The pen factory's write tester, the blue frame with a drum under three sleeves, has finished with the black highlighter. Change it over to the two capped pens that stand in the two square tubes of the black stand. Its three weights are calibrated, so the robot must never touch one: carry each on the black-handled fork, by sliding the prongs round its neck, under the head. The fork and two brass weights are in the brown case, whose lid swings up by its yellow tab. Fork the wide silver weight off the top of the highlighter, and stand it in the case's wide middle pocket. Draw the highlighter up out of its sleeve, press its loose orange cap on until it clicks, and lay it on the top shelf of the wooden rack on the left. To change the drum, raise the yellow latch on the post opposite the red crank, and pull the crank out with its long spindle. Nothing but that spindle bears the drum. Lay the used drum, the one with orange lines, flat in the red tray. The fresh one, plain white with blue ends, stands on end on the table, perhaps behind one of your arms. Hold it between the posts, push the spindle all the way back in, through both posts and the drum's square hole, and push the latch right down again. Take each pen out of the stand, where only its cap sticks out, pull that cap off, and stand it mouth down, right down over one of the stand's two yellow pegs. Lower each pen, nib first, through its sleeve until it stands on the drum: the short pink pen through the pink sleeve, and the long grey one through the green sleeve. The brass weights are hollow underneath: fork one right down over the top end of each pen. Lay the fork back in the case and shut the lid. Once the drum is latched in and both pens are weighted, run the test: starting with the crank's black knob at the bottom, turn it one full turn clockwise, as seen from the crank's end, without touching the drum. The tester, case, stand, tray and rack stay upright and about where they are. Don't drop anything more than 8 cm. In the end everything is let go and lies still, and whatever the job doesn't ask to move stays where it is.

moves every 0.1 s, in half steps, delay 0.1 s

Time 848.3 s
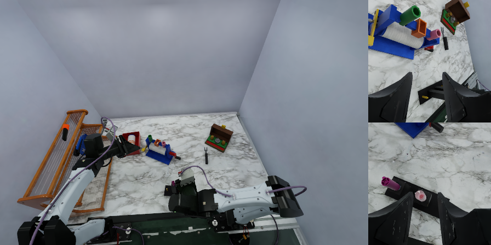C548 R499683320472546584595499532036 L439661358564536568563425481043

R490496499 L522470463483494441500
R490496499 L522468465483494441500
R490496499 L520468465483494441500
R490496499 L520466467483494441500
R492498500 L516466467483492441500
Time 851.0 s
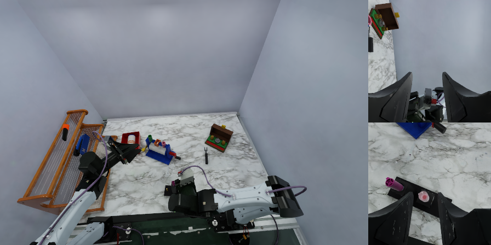C548 R498683320471546584595501532036 L448644348568498573500400497043

L504524504494500500500
L504524504494500500500
L504524504494500500500
L504522504494500500500
L504524504494500500500
L504522504494500500500
L504522504494500500500
L504522502494500500500
L504522504494500500500
L502522504494500500500
L502522504494500500500
L504522504494500500500
L504522502494500500500
L504522502494500500500
L504522504494500500500
L504522504494500500500
L504522502494500500500
L504522502494500500500
L504522502494500500500
L504522502494500500500
L504522502494500500500
L502522504494498500500
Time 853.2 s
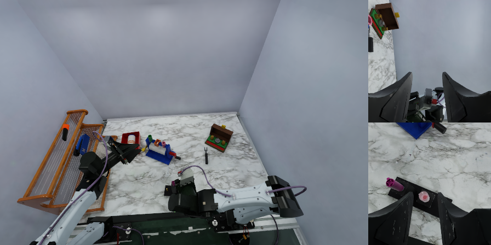C548 R498683320471546584595501532036 L448644348568498573500400498043

L502518504
L500508504
hold
hold
hold
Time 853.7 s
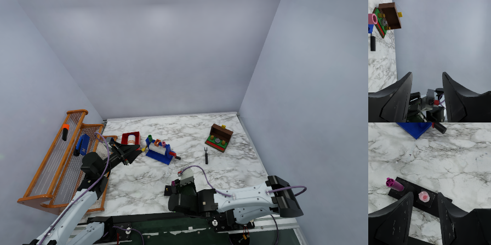C548 R498683320471546584595501532036 L449647348568500574500400500043

R500500500500500500464
R500500500500500502464
R500500500500500502475
R500500500500500500489
R500502498500500500489
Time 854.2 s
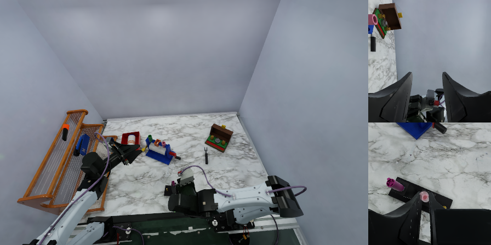C548 R498683320471545584595501532011 L448647348567500574500400500043

R502502498500500500489
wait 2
R508504500500500496490
R512508499500500494490
R516488499500500492490
R520468499501500490490
R520446499501500490490
R518434499500500492490
R520434499500500492490
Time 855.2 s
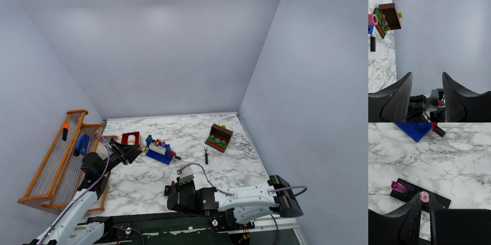C548 R498676320471546584595500533011 L448647348567500574500400500043

R522434499500500492490
R522436497500500492490
R522436495498500492490
R512426495494500500490
R504418494492500506490
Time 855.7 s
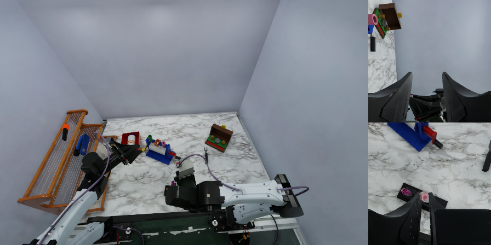C548 R498663320471546584595501533011 L448647348567500574500400500043

R499426510489506519490
R502440526486512527490
R504464536482516533490
R500472536480516541490
R492472532479512551490
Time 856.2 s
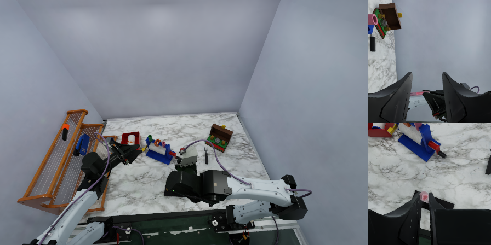C548 R497649325470547583595515526012 L448647348567500574500400500043

R488470531481510555490
R484474533482510559490
R480482535484508559490
R476498533487504557490
R472506534487500557490
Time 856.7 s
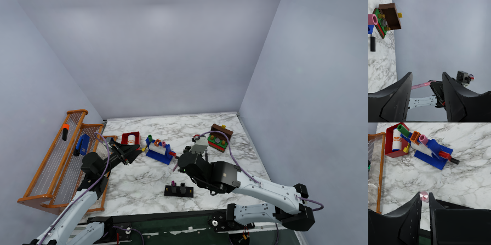C548 R498644333465545582588545514011 L448647348567500574500400500043

R470506534490498560490
R468500536492498564490
R466494536494498566490
R466490536496498568490
R466486536498498568490
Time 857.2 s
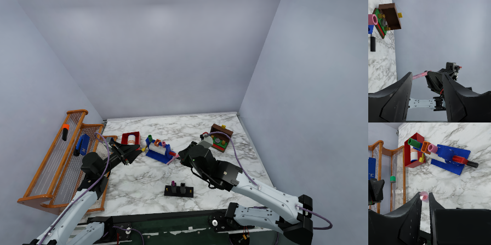C548 R497647342457538582571570506011 L448647348567500574500400500043

R468484536498498568490
R470480536500498568490
R472476538500498570490
R472480538500498570490
R472486538500498568490
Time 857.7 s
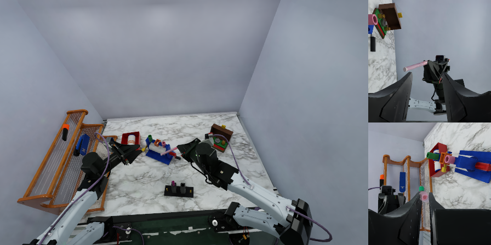C548 R495647351451524584544590501011 L448647348567500574500400500043

R470486536500498568490
R470480536502498568490
R458474528502498560490
R455472517505496550490
R456470505506496540490
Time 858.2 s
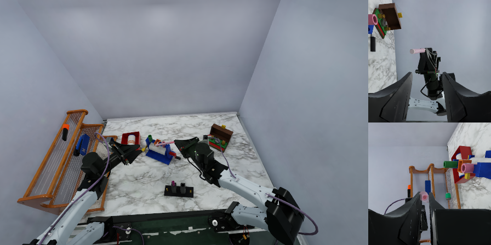C548 R490649361449511585515599497011 L448647348567500574500400500043

R466474496506496532490
R473476490505498522490
R479480491505500516490
R479486491503500512490
R478486493503500510490
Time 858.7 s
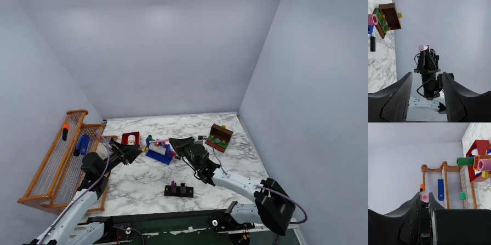C548 R483648361446504584503600498011 L448647348567500574500400500043

R480484493503500510490
R480478495503500510490
R480472495505500510490
R486470495505500510490
R490470495505500510490
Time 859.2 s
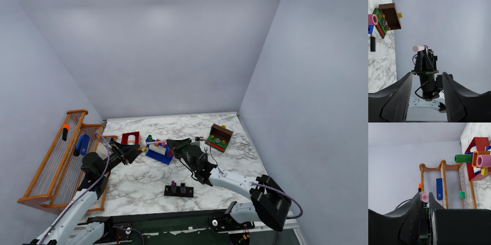C548 R480650361446505584503600497011 L448647348567500574500400500043

R494472496505500510490
R496474496505500510490
R494474494505498510490
R494474494505498510490
R494476494505498510490
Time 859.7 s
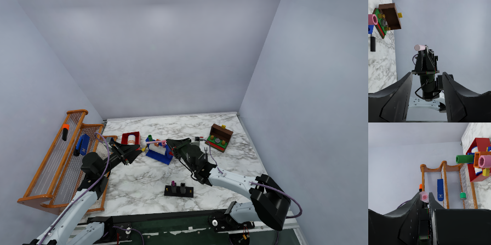C548 R480649361447504585503600497011 L448647348567500574500400500043

R494476494505498510490
R494478494506498508490
R494480494504498508490
R494480494504498508490
R494480494504498508490
R494480494504498508490
R494480494504498508490
R494480494504498508490
R494480494504498508490
R494480494504498508490
R494482494504498508490
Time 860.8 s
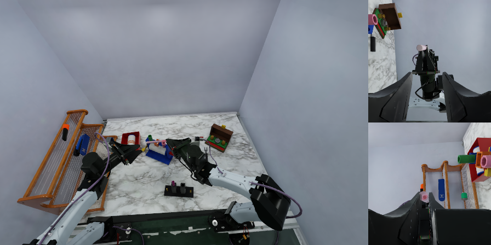C548 R480648361447503585502600498011 L448647348567500574500400500043

R496484496504498506490
R498488498
R500494500
R500496500
R500496500
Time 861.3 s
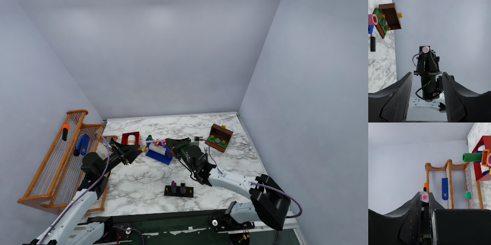C548 R479647360446500584499600499011 L449647349568500574500400500043

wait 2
L509500511
L519502521
L526500530
L526492536
L514476529508496498500
L510462529512496497500
L508454529514496497500
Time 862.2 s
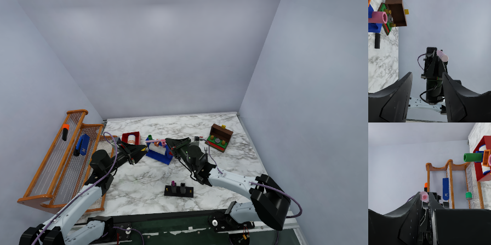C548 R479646360446500584499600499011 L454653352569505572501400507043

L512452529514496497500
L511456523514496497500
L509456521512496497500
L507456522512496497500
L509458525512496497500
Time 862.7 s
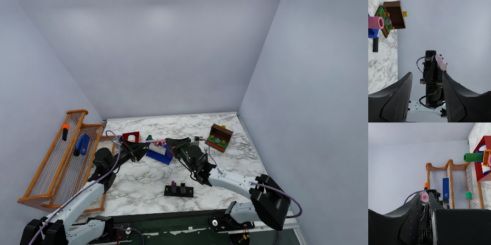C548 R479646360446500584499600499011 L456652355569504572500400505043

L511458525512496497500
L507460522512496499500
L503458518510496499500
R496500496 L497458518510496497500
R496500496 L497460516510496497500
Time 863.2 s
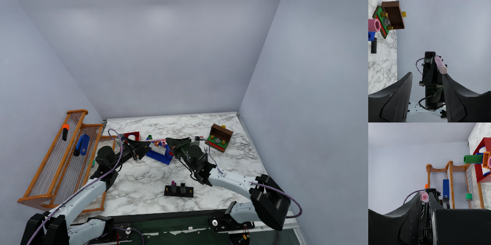C548 R480646361447500585498600499011 L458652356569504572500400505043

R496500496 L495464514510494499500
R496500496 L495466514510496499500
R496500496 L495466514508496498500
R496500496 L495466514508496498500
R496500496 L495466514508496498500
R496500496 L495466514508496498500
R496500496 L495466514508496498500
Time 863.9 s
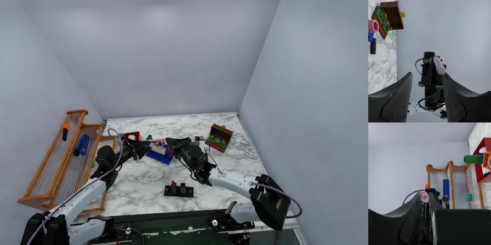C548 R480646361447500585498600499011 L458651357569503572500400504043

R496500496 L495470512508496498500
L498484506504496498500
L498498502
hold
hold
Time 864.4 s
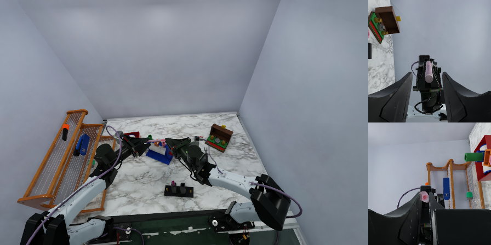C548 R479646360446500584498600499011 L458647358568500573500400501043

hold
L500500498500500500460
L500500498500500500460
L500500498500500500468
L500502498500500500489
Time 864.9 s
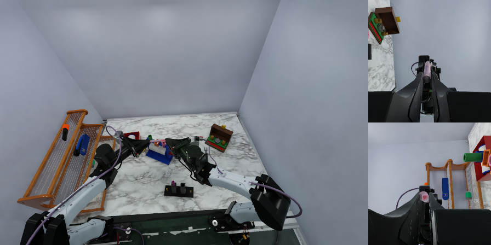C548 R479646360446500584499600499011 L458647358568500574500400500012

L500502498500500500489
L500502498500500500489
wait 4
R515498513500510502490 L488500507500494500490
R531496524500518502490 L477500515500488500490
R546496533500524502490 L467500522500482500490
R560494542500532502490 L460498526500478500490
R573494548500538502490 L446498533500472500490
R591492558500546504490 L434498538502468500490
R603492560500550504490 L424498540502464500490
R616492563500552504490 L411498541502462500490
R613494555500546502490 L414498535500468500490
R573502520500522502490 L449504509500486500490
R521524487496494496490 L487510481498508500490
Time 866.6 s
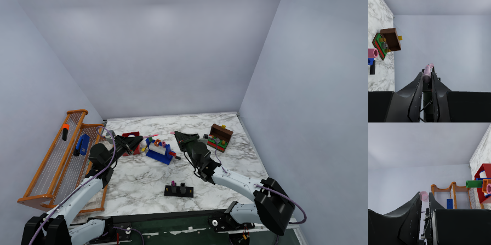C548 R493640369465495593495600503012 L446646364555499583499400499012

R497542476494482492490 L500510470498518500490
R489550475493478490490 L504510468498520500490
R487550475493478490490 L508512468496520502490
R489546477493480490490 L510512469496518502490
R489546477493482490490 L510512471496516502490
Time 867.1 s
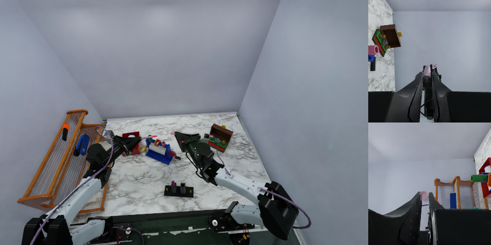C548 R491640365457495590494600503011 L446645362560498580499400499012

R491548477493484490490 L508512472496516502490
R493548478491484489490 L506514474496514502490
R493550480491484489490 L505516476496514502490
R497548484491488489490 L505516478496512502490
R499546486492492492490 L503516482496508502490
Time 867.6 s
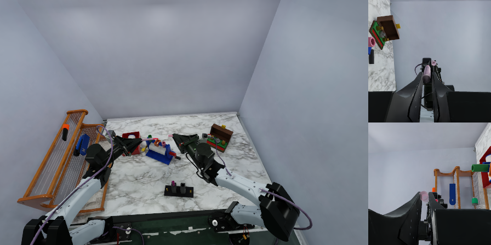C548 R489640362449495586495600503011 L448645359566498575499400498012

R504548492492496492490 L501516486496506502490
R506546494492498492490 L499516488496504500490
R508544496492498492490 L499516488496504500490
R508540496492498492490 L499516488494504502490
R508540496492498492490 L499514488496504502490
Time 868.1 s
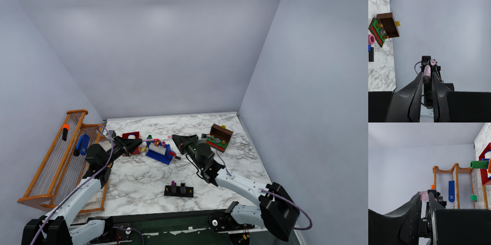C548 R488641362447496585495600502011 L448645359567498574499400498012

R508540496492498492490 L499514488
R508540494494498492490 L499514488
R508540496494500492490 L499514488
R508538496494500492490 L499514490
R508538496494500494490 L499514488
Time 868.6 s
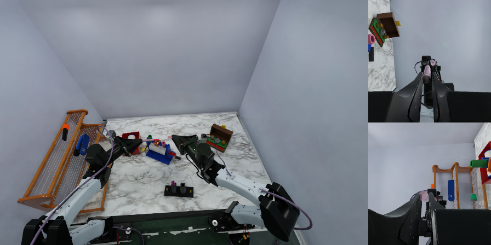C548 R488641362446496584495600502011 L448645359567498574499400498012

R510538499494500494490 L499514490
R510540499494500492490 L496514492
R510540499494500492490 L496514494
R508538496494500492490 L496514494
R508538496494500494490 L496514494
R510538497494500494490 L498514494
R510540499494500492490 L498514494
R510540499494500492490 L498514494
R510540499494500492490 L498514494
R510538499494500494490 L498514494
R510538499494500494490 L498514494
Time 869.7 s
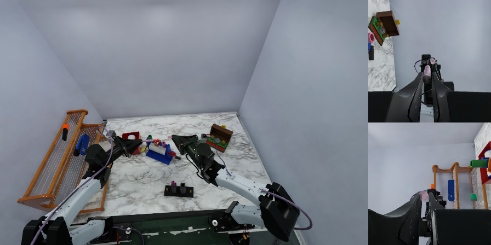C548 R488641362446496584495600502011 L448645358568498574499400499012

R508538496494500492490 L498510496
R508538496494500492490 L498506498
R508540496494500492490
R510538499494500494490
R510538499494500492490
R510538499494500494490
R521552477489500481490 L508502504505504514490
R535564458484500469490 L513500509510506529490
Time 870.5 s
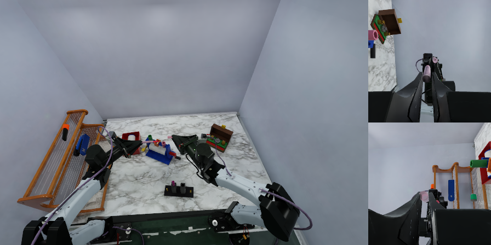C548 R488641361446496584496600502011 L448647357568500573500400500012

R550578439479502455490 L521496513514508541490
R554590427475502444490 L527484518519512547490
R537600446475502448490 L523486515516510537490
R539620450472502440490 L525500516512510539490
R543626450470504436490 L525510518510510541490
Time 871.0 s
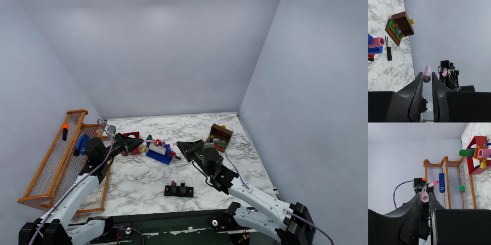C548 R495642350446507584508600496011 L450646359570508571520402491012

R539606458475502444490 L523504517508508535490
R547586449479504447490 L525496520512508537490
R553576447481504445490 L523500519514506541490
R545568457485504451490 L521498519512504535490
R551570453483504447490 L521498521514506539490
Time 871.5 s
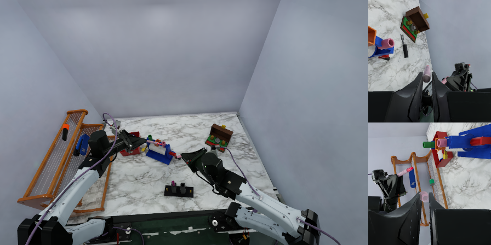C548 R500654339449532580534593484011 L454646361571520567542411483012

R557578451483506441490 L521500521513506543490
R557584443486504433490 L525498526515508549490
R557584443492502431490 L529496526517508553490
R559584453498504430490 L525500524519508555490
R556582463504506428490 L523504523517508555490
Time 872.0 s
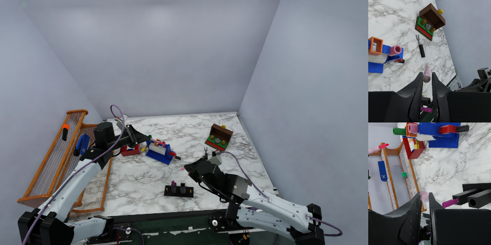C548 R504661329456548576555581481011 L457645363569531566560424474012

R550576473510504428490 L521506523517508555490
R545570481516504431490 L521504523517508557490
R541568486520502431490 L521504523519508557490
R539558490524502435490 L521502523519508557490
R536550494528500438490 L519502523519508557490
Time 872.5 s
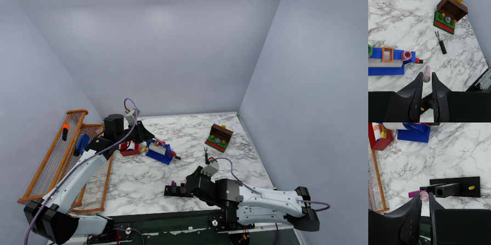C548 R505673320471557577582556490011 L463645366561546565578452461012

R534546498532498438490 L517502525519506557490
R532538498534496440490 L517500525519506557490
R530538500534496440490 L517500523519506557490
R528538500534494440490 L516508527517506555490
R528536502536494442490 L516518529513506553490
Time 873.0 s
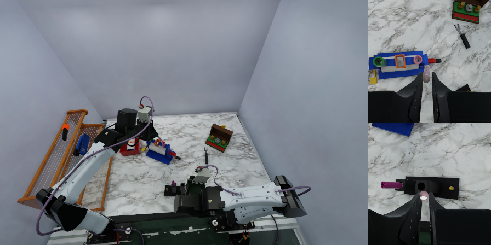C548 R505681316480555581595532501011 L467645369551556566585480452012

R529540510535494446490 L512536529506504540490
R529544516533494452490 L510544529498500530490
R531530522528496464490 L505532520497498518490
R533534526524498471490 L507512514499498510490
R534536528520498475490 L509492511
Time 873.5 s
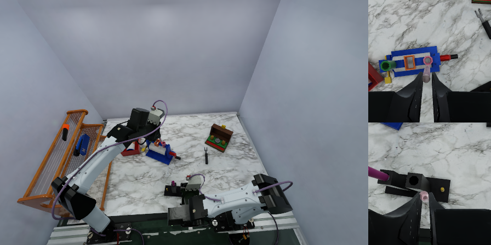C548 R504688314487550586599513508011 L468653372540566564586497449012

R534540528518498475490 L512482509506498500490
R534534528516500475490 L513482509506498500490
R534532528515500477490 L512484509506498500490
R537530526515502477490 L513484509506498500490
R538532526515500477490 L513486509
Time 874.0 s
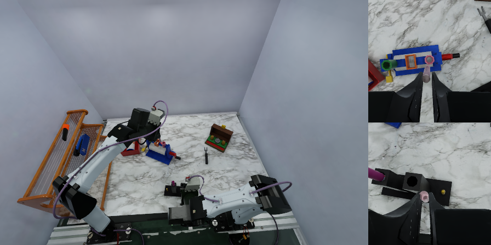C548 R503693315485548586599512510011 L467654373539566564586498449012

R538530526515502477490 L514484507
R540532526515502477490 L514486507
R540530526513502477490 L516484507
R543526525514502475490 L516484507
R543520523514502475490 L516484507
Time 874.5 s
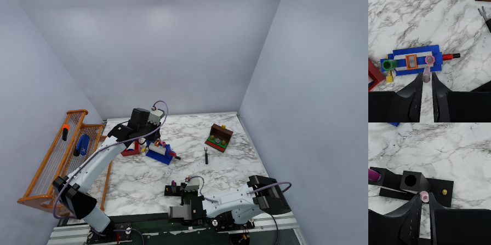C548 R502695316485548586599513510011 L467654373539566564586498449012

R543518521514502475490 L516484507
R543518521513504477490 L514484507
R543518521513504477490 L514486507
R543516521513504477490 L508496506
R543516521513504479490 L504502506
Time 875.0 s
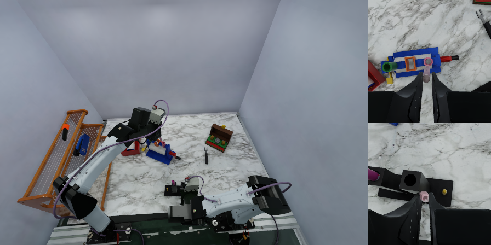C548 R502696317485548587599511511011 L469652373539565565586499449012

R543516521513504479490 L504502506
R543516521513504479490 L504502506
R543514519513504477490 L504502506
R543514519513504477490 L504502506
R543514519513504477490 L504502506
R543514521513504479490 L504500504
